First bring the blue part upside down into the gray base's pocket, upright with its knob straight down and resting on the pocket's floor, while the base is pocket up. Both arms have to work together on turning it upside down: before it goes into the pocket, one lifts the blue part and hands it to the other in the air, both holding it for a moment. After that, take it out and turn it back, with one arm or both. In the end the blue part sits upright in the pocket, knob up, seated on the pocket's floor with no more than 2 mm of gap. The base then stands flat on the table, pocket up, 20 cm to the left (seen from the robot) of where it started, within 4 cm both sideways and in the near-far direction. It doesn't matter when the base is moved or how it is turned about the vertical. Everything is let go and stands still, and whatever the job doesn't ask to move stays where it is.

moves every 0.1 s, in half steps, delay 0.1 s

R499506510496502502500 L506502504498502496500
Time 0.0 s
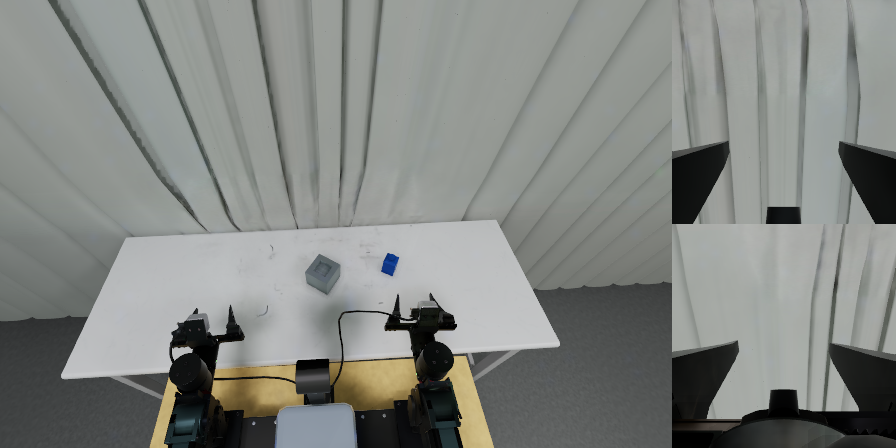C551 R553688342501503600400497501084 L423689334492509599400501491084

R498514520490504501500 L511504511495506490500
R499520538484510505500 L524500522494510479500
R500524552479514508500 L536496531492516471500
R501524560477516508500 L543492536493518467500
R501524562477516510500 L545492536493518465500
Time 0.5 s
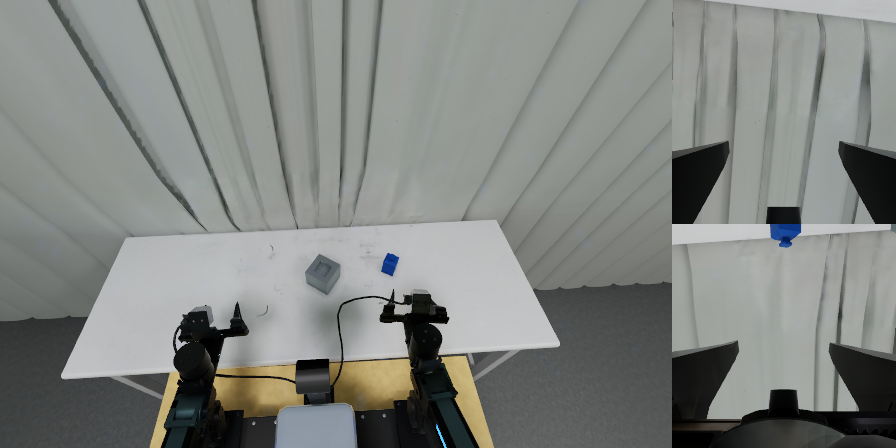C551 R552698350507524597400496508084 L428693339502520598401516498084

R500512544487512507500 L532490525498512476500
R500518544485512507500 L530492525496512476500
R500528554477514508500 L538494531492516471500
R499522540481512506500 L532492525496514476500
R499528540479512506500 L532492525496514476500
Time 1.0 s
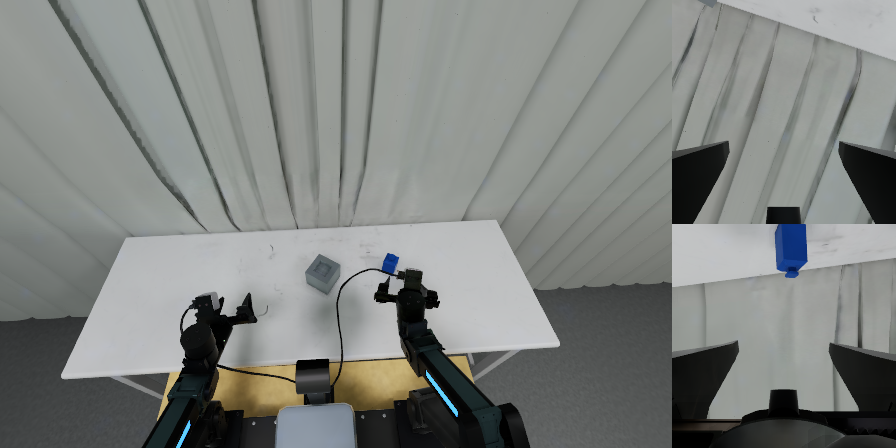C551 R551704362514541590402494518084 L436693345516526595407537506084

R500540550473514508500 L538496531492516471500
R499530538479510506500 L530494525496514478500
R501532536477512506500 L532494525496514476500
R500540548471514506500 L538496531492516471500
R501534536478512504500 L530494525494512477500
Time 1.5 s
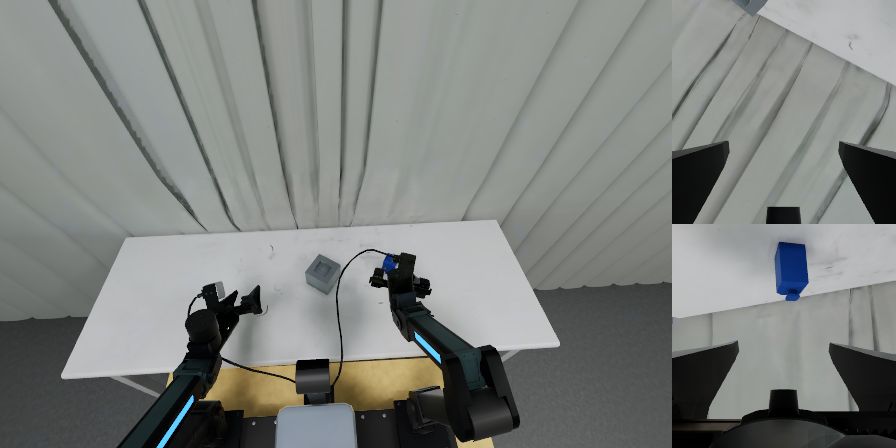C551 R550711373519559579404494527084 L442695351531529591418556510084

R501538534476512504500 L532494525494514475500
R502544546471516506500 L540500531490516471500
R501536534477512506500 L532496525494514477500
R501538532475512506500 L532494525494514475500
R498544546469514505500 L538498529490516471500
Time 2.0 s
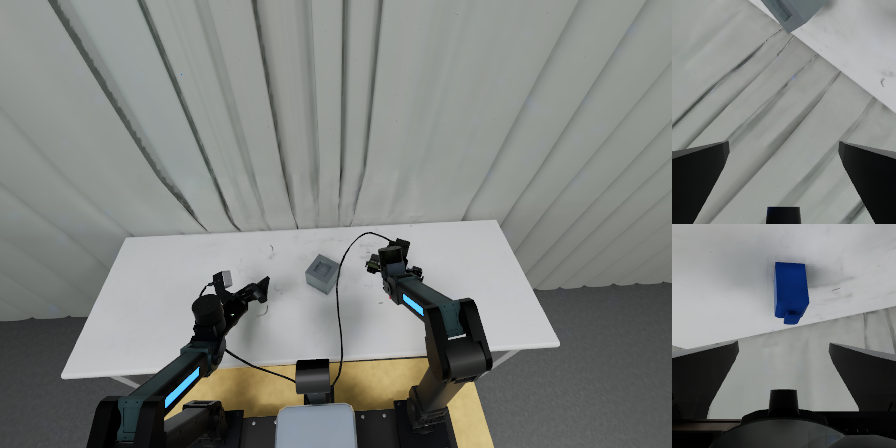C551 R549718383522573565407496536084 L449695357545528585431572513084

R499538532476510504500 L530498523494514477500
R500542526473510506500 L534498525494514475500
R499546540469514507500 L540500531491516469500
R497542536473512506500 L547500536487520463500
R499536516478510504500 L549500536487522463500
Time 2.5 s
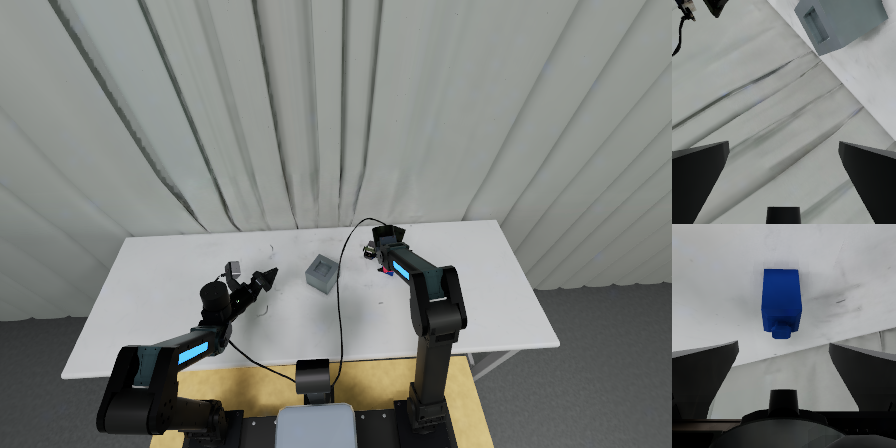C551 R548726394524585548410500544084 L456697365560524576452587511084

R502522502486506501500 L549500536487522463500
R502516496492502499500 L547500534487520463500
R502512494 L546500532487520463500
R502510496 L542502530489518467500
R502510496 L532500521492514475500
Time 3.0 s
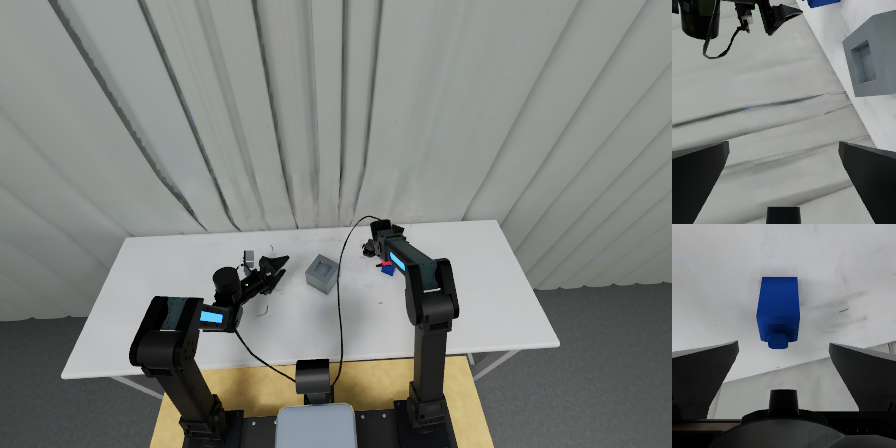C551 R548728395524587543411502546084 L465698374574513566477597506084

R502508498 L525500514494512481500
R502506498 L523500514493512483500
R502504498 L521504512493510485500
L517504507495508488500
L515504507497508490500
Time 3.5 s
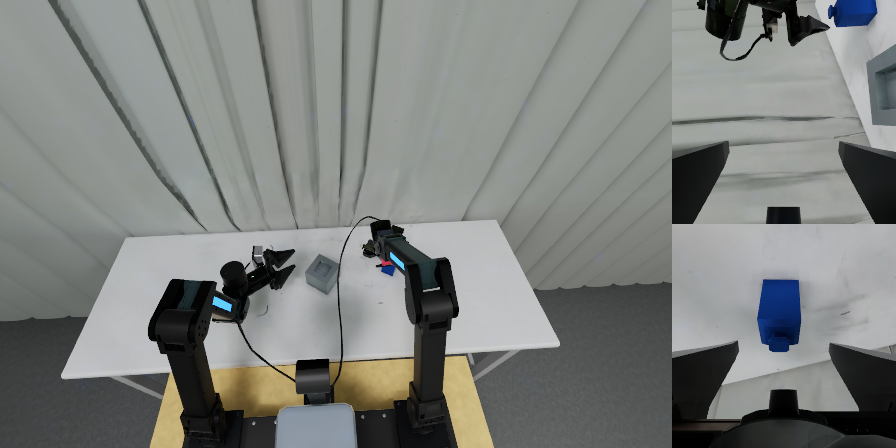C551 R548729394524587542411502546084 L470698378580505559492600501084

L512502503499506494500
L512502503499506494500
L514504505497506492500
L514506505497506492500
L510504501498504496500
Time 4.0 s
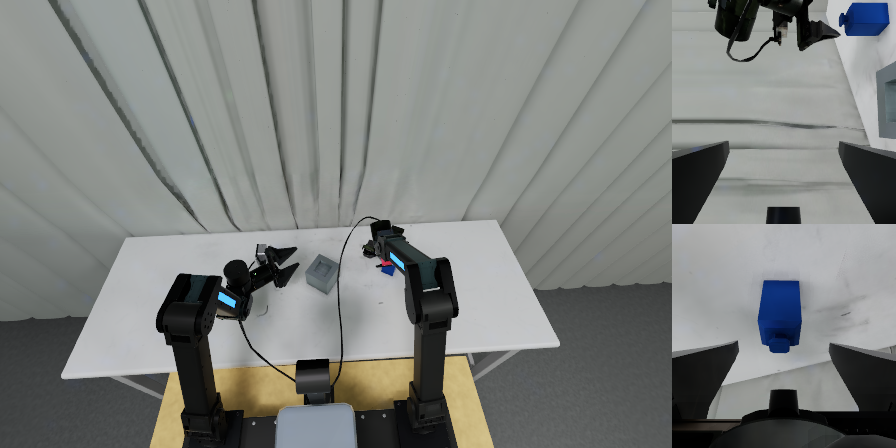C551 R548729394524588542411503546084 L472699380583501556500600499084

L506504499
L504504498
L504504498
L504506498
L504506498
L502504498
hold
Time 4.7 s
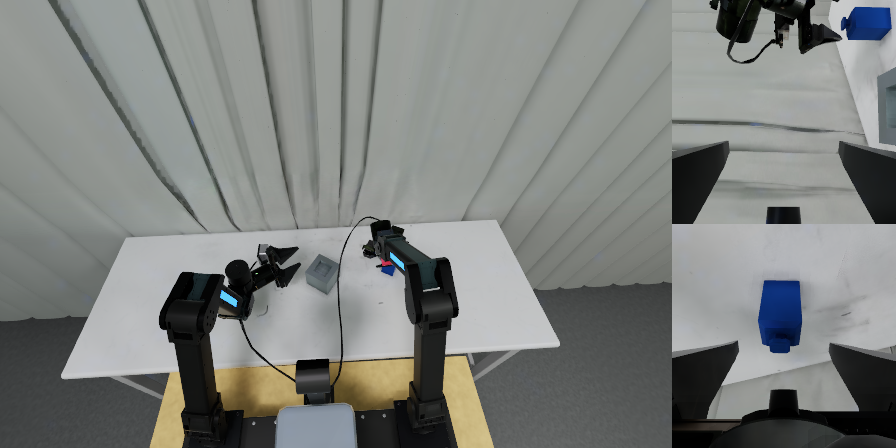C551 R548729394524588542411503546084 L473699380583501555501600498084

hold
R504512500
R510526503
R515542509
R515544515
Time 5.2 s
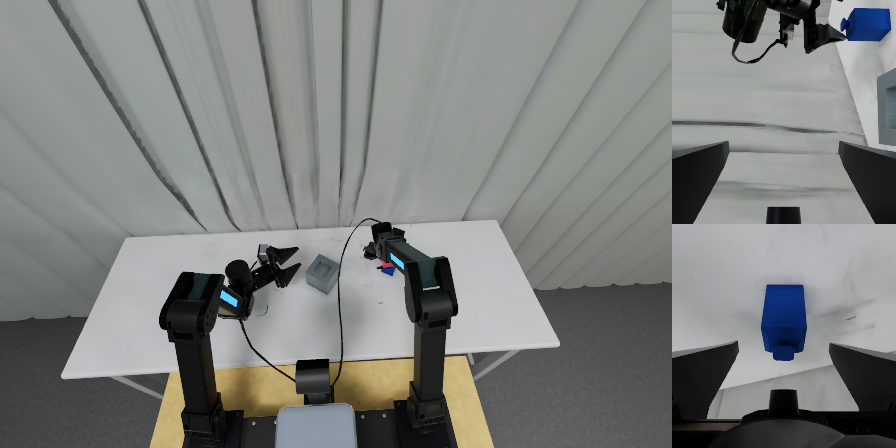C551 R550733394525588541412503547084 L473699380583501555500600498084

R511538515
R503520510
R499514512502498504487
R499516514502498504487
R499520514502498502493
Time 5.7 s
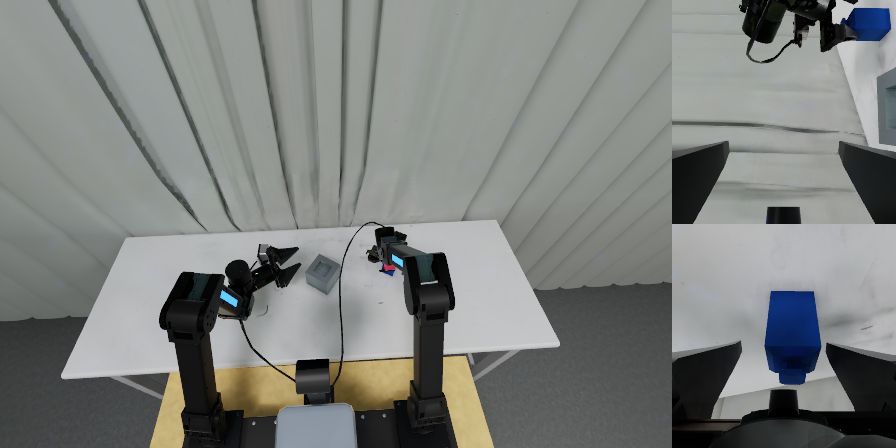C551 R553741397525588541412503547072 L473699380583501555500600499084

R499516512
R499512512
R499508510
R499510510500498502490
R499512510500498502490
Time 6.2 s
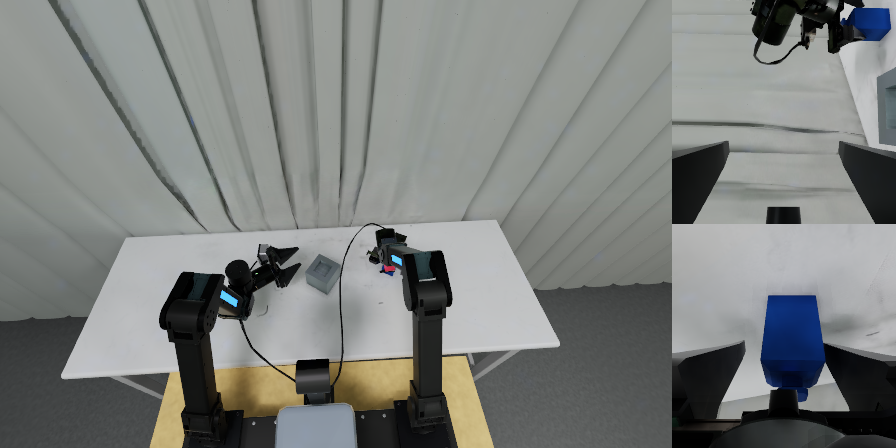C551 R554744398525587541412503548070 L473699380583501555500600499084

R497508508500498502494
R496502506500498502470
R494498503502498502471
R496500502500498502484
R496500502500498502488
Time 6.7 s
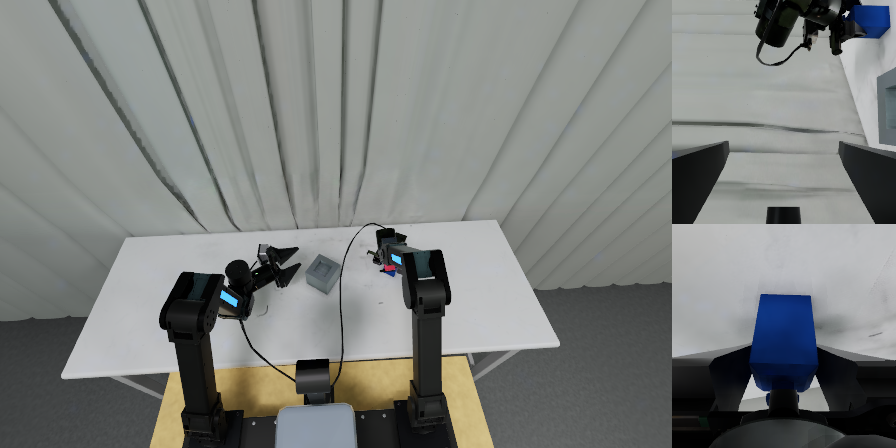C551 R554745399525587541412503548046 L473699380583501555500600499084

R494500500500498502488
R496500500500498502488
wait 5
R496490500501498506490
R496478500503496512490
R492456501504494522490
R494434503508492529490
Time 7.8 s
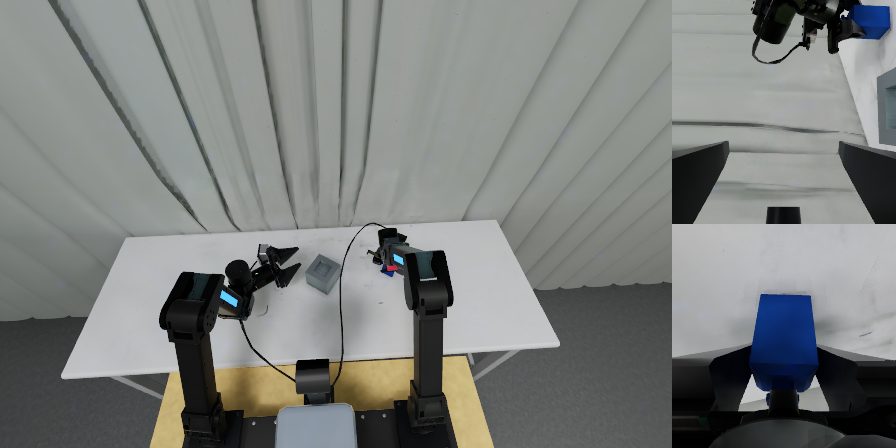C551 R552743399515589542411494545046 L473699380583501555500600499084

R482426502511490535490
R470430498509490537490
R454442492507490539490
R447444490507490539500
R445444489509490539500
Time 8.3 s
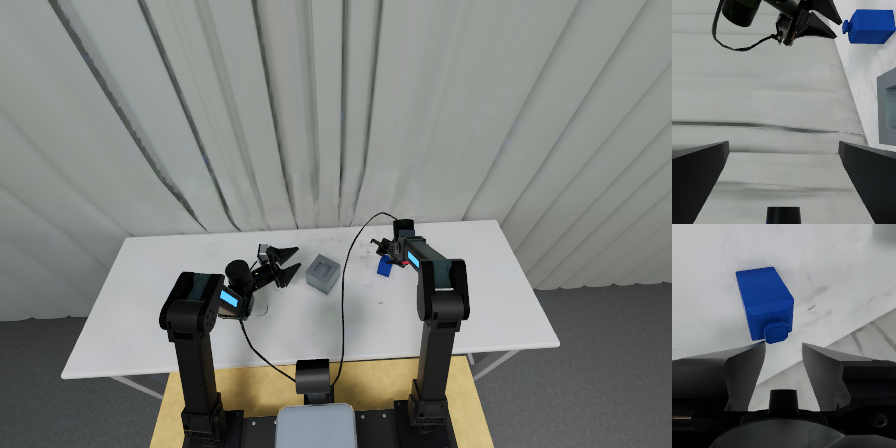C551 R544727398484586549414463536034 L473699380583501555500600499084

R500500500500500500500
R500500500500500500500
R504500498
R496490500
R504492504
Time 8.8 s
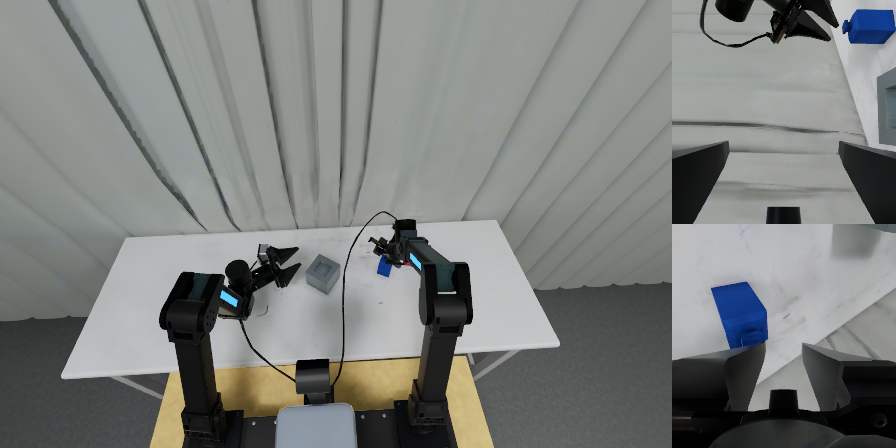C551 R540725397476584548416457534034 L473699380583501555500600499084

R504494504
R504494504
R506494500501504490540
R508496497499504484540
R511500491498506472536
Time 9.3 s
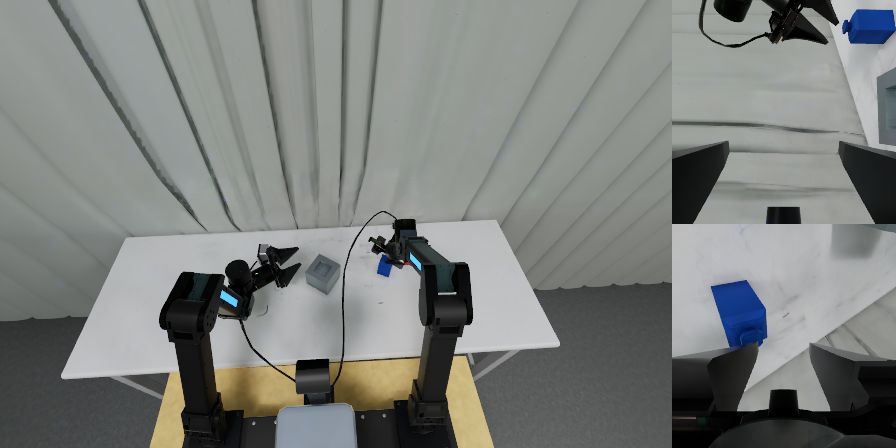C551 R541725397479585549416459534057 L473699380583501555500600499084

R513504485497506466517
R513506483495508459506
R516506481494508457500
R518506481494508457500
R519504484495508459500
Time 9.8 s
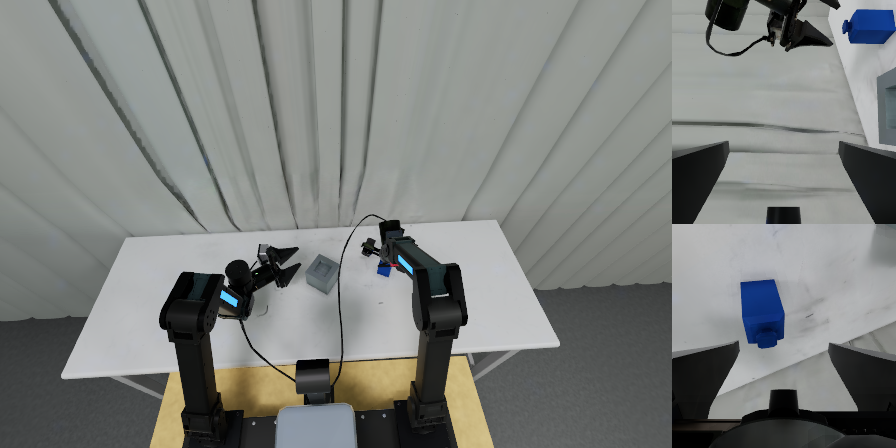C551 R542726393504589546409484538083 L473699380583501555500600499084

R520520498496506470500
R521538508498504478500
R523550518499502488500
R520546524501502492500
R516540525
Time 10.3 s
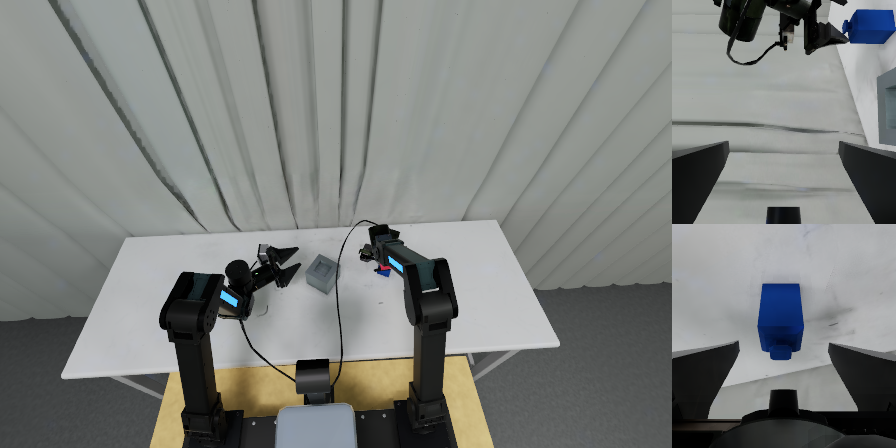C551 R546734394520588544409500541083 L473699380583501555500600499084

R511522517
R509518513500500496488
R511520513500500496488
R511524511500500496493
R509520509
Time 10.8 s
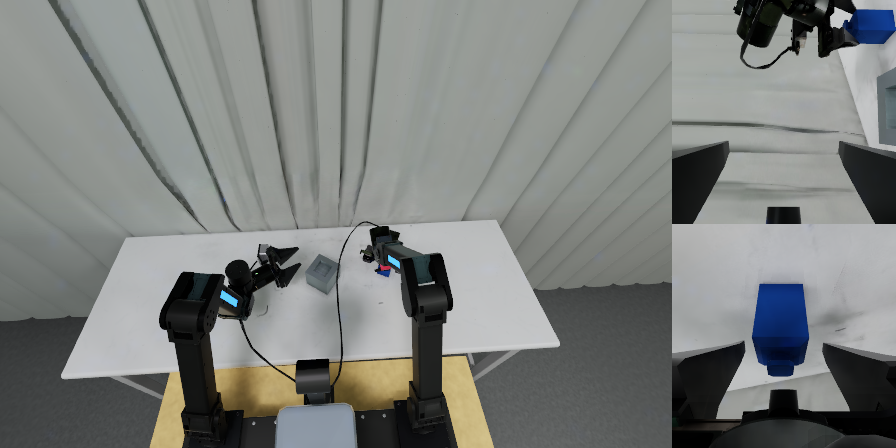C551 R547739397520587544409501541072 L473699380583501555500600499084

R507516511
R507514509
R507516507500502498490
R507516507500502498490
R505514506500500498495
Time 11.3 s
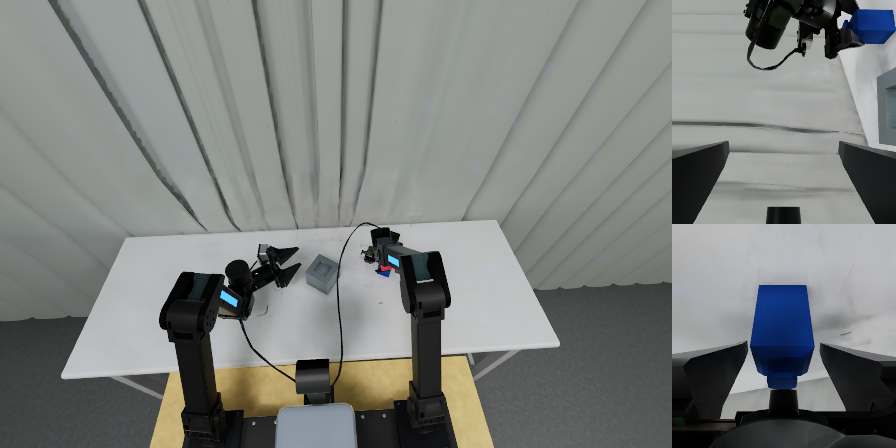C551 R548742399521587545409501541062 L473699380583501555500600499084

R506508504498500498470
R504504502498500498471
R502506498498500498483
R502506496498500498488
R502506498498500498488
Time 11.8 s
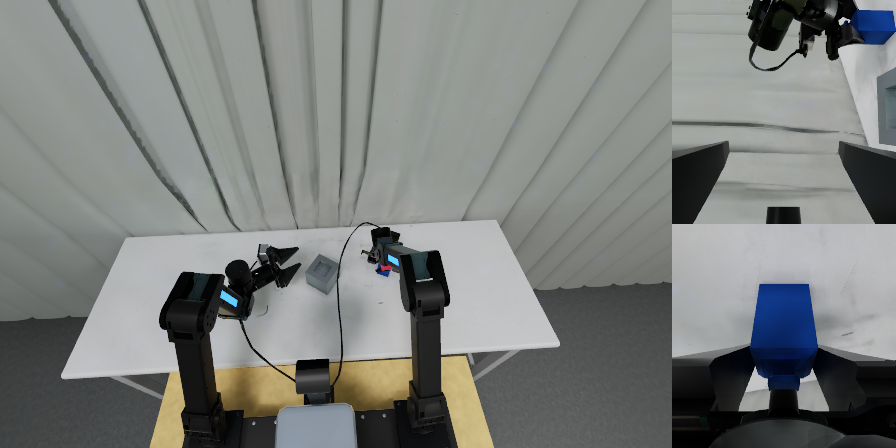C551 R548743400521587545409501541046 L473699380583501555500600499084

R502506498498500498488
R504506498
R502506496
R502504498
R502504498
R502504496
R502504496
R502504496
R502504496
R502504496
R500502496
R500502496
R502504496
R500502496
R500492496500500506490
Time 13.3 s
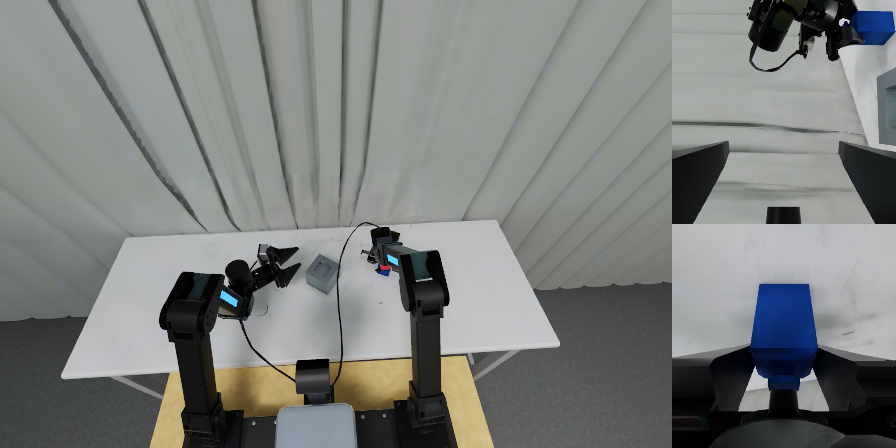C551 R548743400521587545409502541046 L473699380583501555500600499084

R498482496501498512490
R492458497504494524490
R484432501507492535490
R469416507512490543490
R457410512514488545490
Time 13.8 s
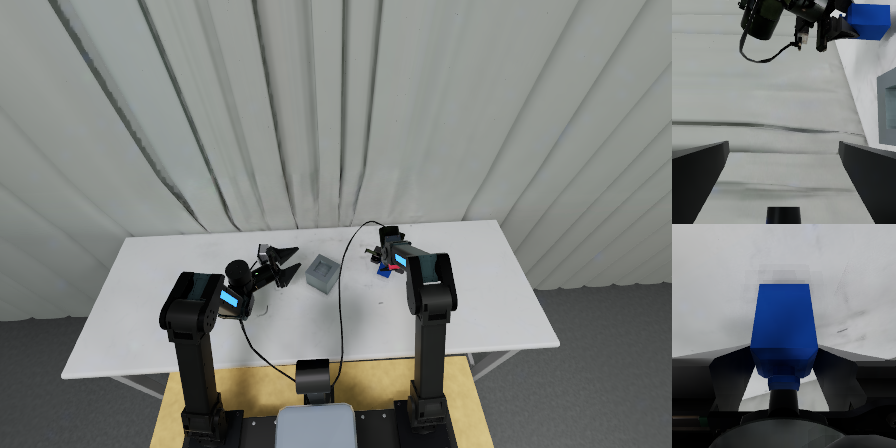C551 R548738398508589544409489539046 L473699380583501555500600499084

R445420506514488547490
R438424503514488547490
R436422503514488547490
R437418505516488547490
R435416505516490547490
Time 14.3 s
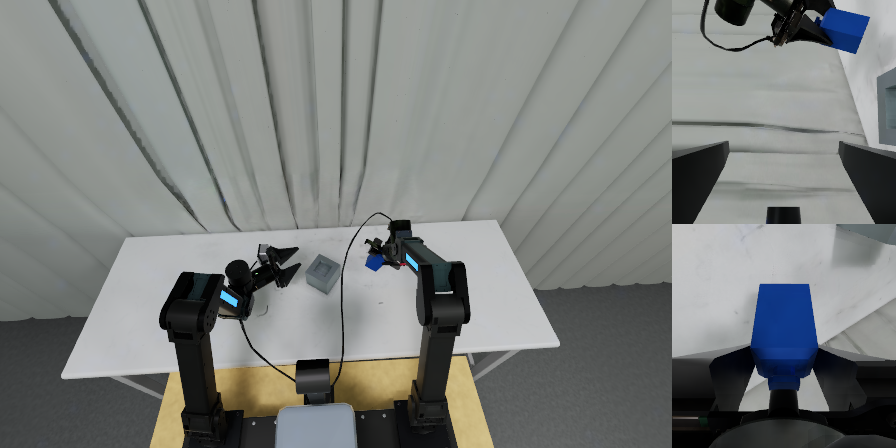C551 R536724396472583548416455531046 L473699380583501555500600499084

R437416505516490547490
R435422505516488547490
R432426502518488550490
R430434500518488550490
R428438500518488548490
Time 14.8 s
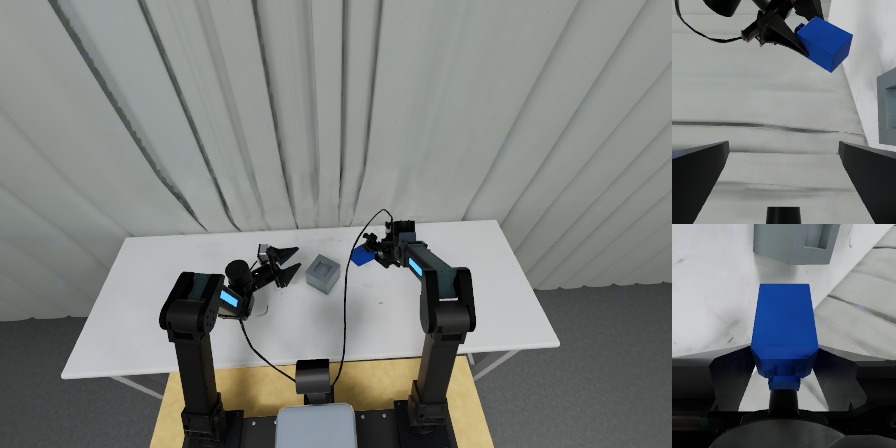C551 R524715394447569550433430525046 L473699380583501555500600499084

R424438500518488548490
R424438500520486548490
R426438498520486550490
R426444496518486550490
R428444494516486547490
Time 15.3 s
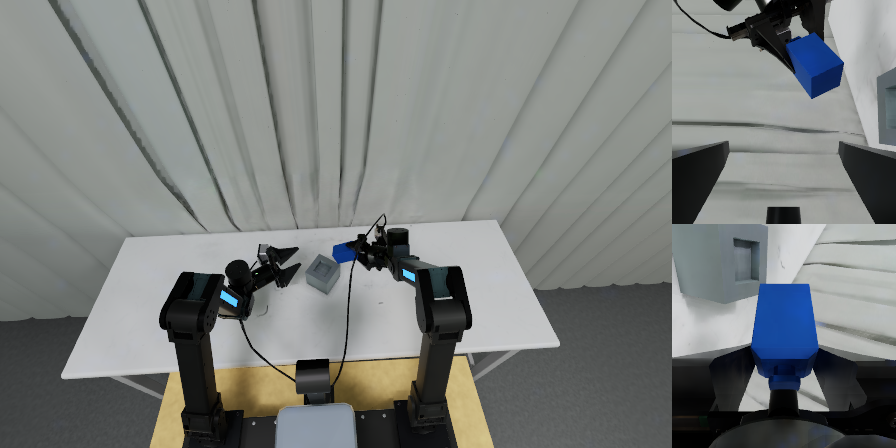C551 R509710392425543550460410517046 L473699380583501555500600499084

R436442495517488542490
R452446496517490534490
R460450495516490527490
R466454495514490523490
R468458493512490521490
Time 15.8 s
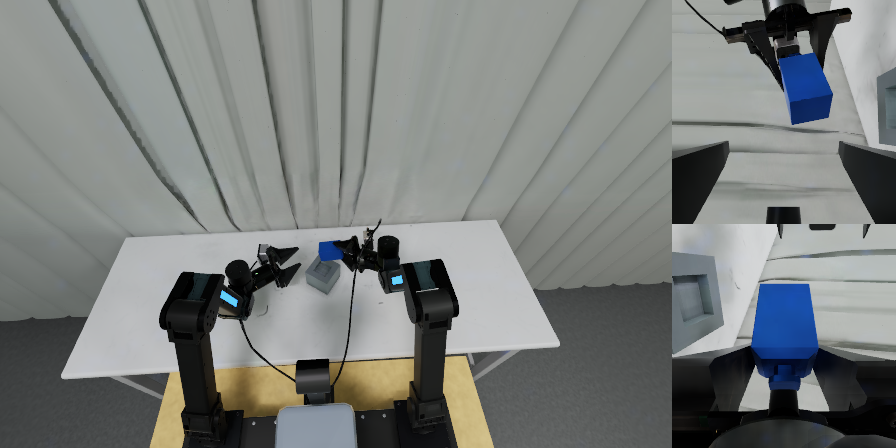C551 R498706392415520549483402511046 L473699380583501555500600499084

R473460492513490517490
R477462492511492515490
R483464493511492511490
R483468493511492511490
R481468492511492513490
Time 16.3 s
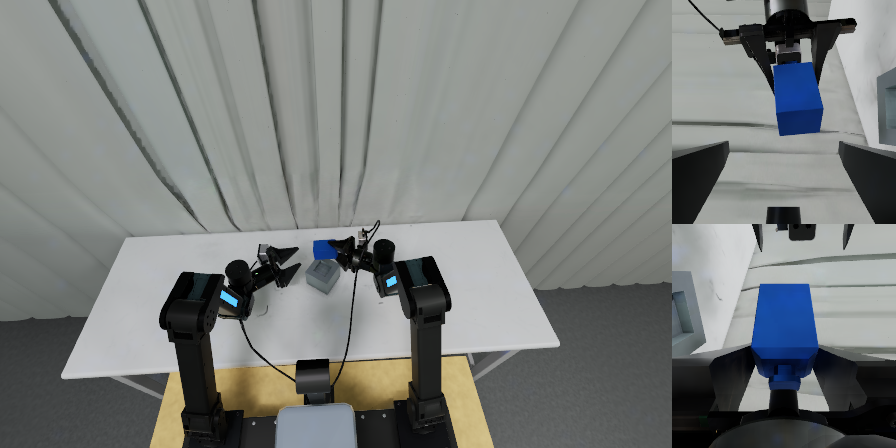C551 R494704391413511548493401509046 L473699380583501555500600499084

R477466492511492513490
R485466493511492509490
R490468495509494507490
R494470498510494505490
R494472496510494503490
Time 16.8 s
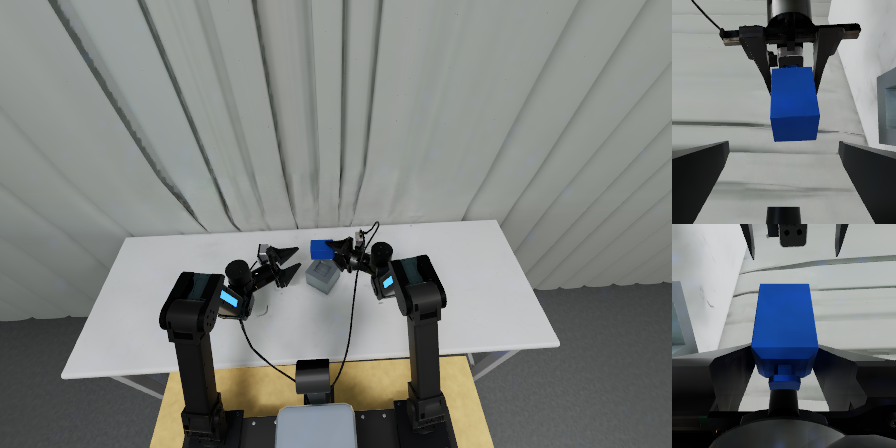C551 R492703391412506547498400508046 L473699380583501555500600499084

R494472496510494503490
R494474496510494503490
R496476498508496503490
R498484498
R498490498
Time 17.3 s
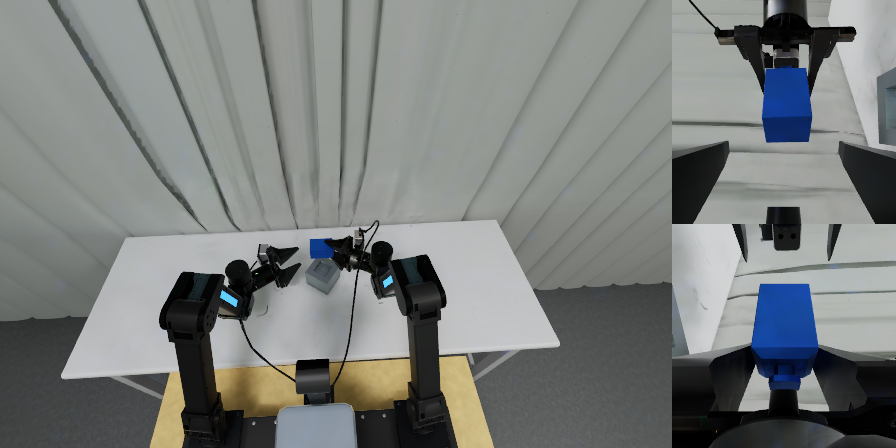C551 R491701390411504545499400505046 L473699380583501555500600499084

R500494500
R500498500
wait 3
L514498505
L525498512498502500500
L539500519
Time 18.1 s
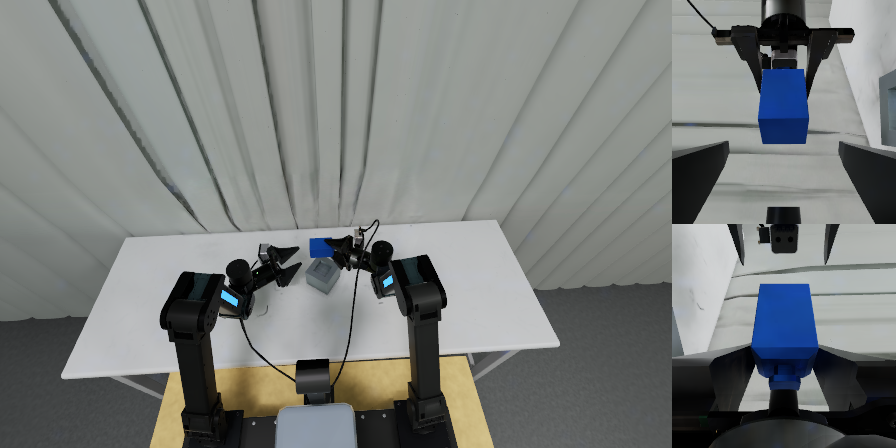C551 R491700390411503545499400504046 L475698381584500554500600499084

L538502523
L534504523498500502500
L521504516
L517504513498500500487
L517504513498500500486
